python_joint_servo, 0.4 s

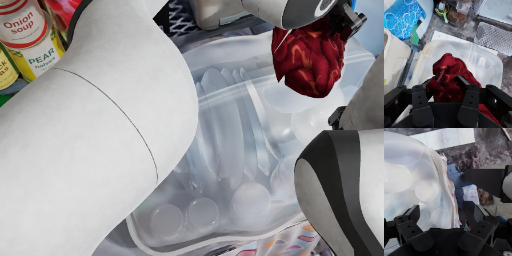R joints 1 -40 -1 -154 -1 113 45, 326 -232 304, -2 -1 -100, -100 -1 2, 85. L joints -15 19 -28 -87 3 119 -28, 544 -231 389, 13 -24 -96, -86 -51 1, 31. Camera 131 7 983, 40 -4 -92, -10 -99 0
right.servo_j([0.014, -0.694, -0.016, -2.693, -0.016, 1.976, 0.782])
right.gripper.move(0.085)
left.servo_j([-0.257, 0.329, -0.491, -1.523, 0.059, 2.075, -0.482])
left.gripper.move(0.031)

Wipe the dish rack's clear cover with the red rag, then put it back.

left.servo_j([-0.332, 0.429, -0.480, -1.388, 0.134, 2.039, -0.570])
left.gripper.move(0.000)
